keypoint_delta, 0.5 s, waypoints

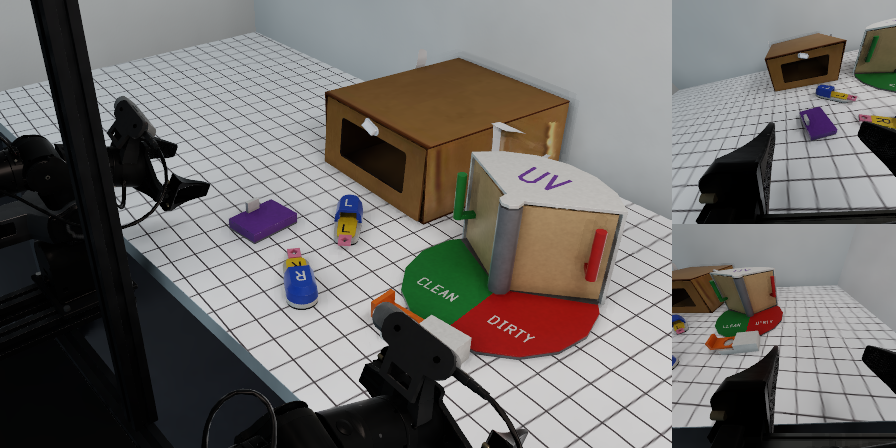R 126 495 471, 71 38 60, 63 5 -78, 100. L -231 495 950, 72 34 60, 57 20 -80, 100. Camera 626, 0 53 85, 100 0 0

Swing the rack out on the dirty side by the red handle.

R518446523484523496493515503 L511471505496512491491537492
